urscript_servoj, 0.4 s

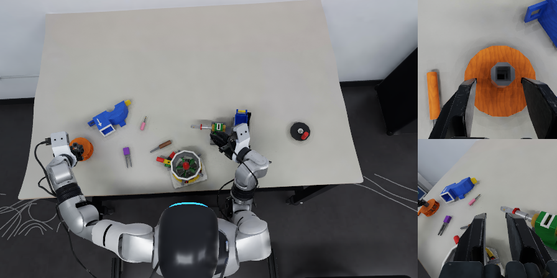R joints -31 7 -11 -34 -53 91 91, 320 -56 166, 67 68 -30, 54 -72 -44, 18. L joints -26 66 2 37 -34 53 -28, 318 424 60, 63 13 -77, 18 -98 -1, 41. Camera -10 -36 1051, 34 0 -94, -1 -100 -1
servoj([-0.5403, 0.1237, -0.1866, -0.6005, -0.9272, 1.5848, 1.5900]) # right
rq_move(199) # right
servoj([-0.4483, 1.1498, 0.0323, 0.6380, -0.5933, 0.9285, -0.4823]) # left
rq_move(129) # left

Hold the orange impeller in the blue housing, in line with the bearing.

servoj([-0.5185, 1.1177, -0.0217, 0.7519, -0.5475, 0.8607, -0.5219]) # left
rq_move(127) # left
